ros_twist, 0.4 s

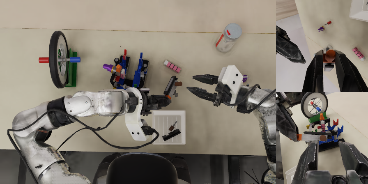R 283 -121 211, 32 89 -33, 91 -38 -13, 28. L 239 -50 191, 20 -78 -60, 10 62 -78, 12. Camera 72 8 938, 25 1 -97, 5 -100 0

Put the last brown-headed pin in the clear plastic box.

right_twist: {linear: {x: 0.000, y: 0.000, z: 0.000}, angular: {x: 0.00, y: 0.00, z: 0.00}}
right_gripper: {position: 0.028}
left_twist: {linear: {x: 0.002, y: 0.000, z: -0.002}, angular: {x: -0.01, y: -0.04, z: -0.01}}
left_gripper: {position: 0.000}
